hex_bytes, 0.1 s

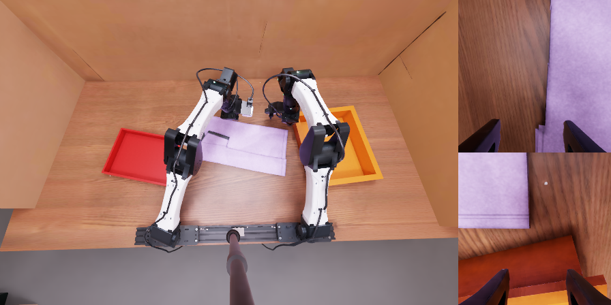R 271 714 404, 27 96 -5, 17 1 98, 39. L 33 716 437, 37 91 17, -16 24 -96, 44. Camera 796, 0 94 33, 100 0 0

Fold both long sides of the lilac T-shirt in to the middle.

8387E382A8008B88188EA7F781183D8037FC80F82F
